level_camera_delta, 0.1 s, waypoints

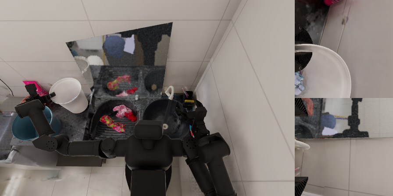R 234 805 439, -13 27 95, 99 0 14, 105. L -759 1000 607, -8 67 74, 97 -13 22, 15. Camera 1275, 0 87 50, 100 0 0

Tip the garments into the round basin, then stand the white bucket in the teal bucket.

L502491503503500500485
